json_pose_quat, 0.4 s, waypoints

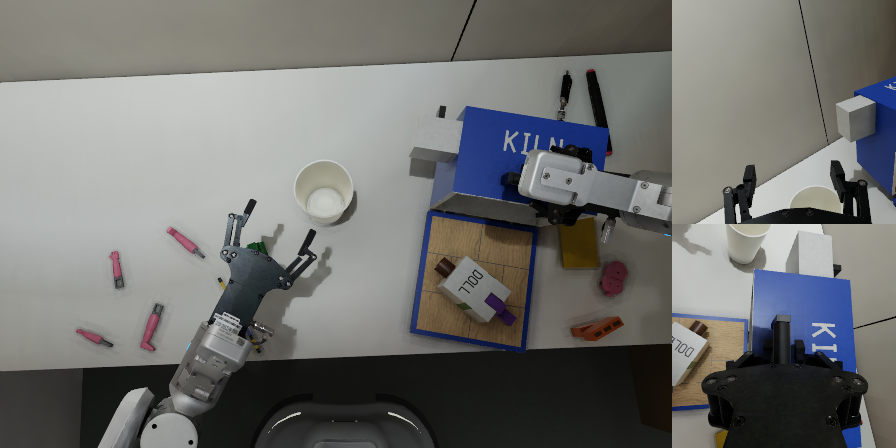R 623 -219 245, 37 45 -81, 93 -15 34, 19. L 562 86 253, 90 -43 5, -41 -89 -20, 70. Camera 444 10 866, 19 1 -98, 1 -100 -1
{"right": {"position": [0.623, -0.219, 0.245], "rotation": [0.042, -0.696, -0.650, -0.303], "gripper": 0.019}, "left": {"position": [0.562, 0.086, 0.253], "rotation": [0.087, 0.655, -0.218, 0.719], "gripper": 0.070}}

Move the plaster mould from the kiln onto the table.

{"right": {"position": [0.624, -0.219, 0.246], "rotation": [0.039, -0.696, -0.650, -0.303], "gripper": 0.030}}
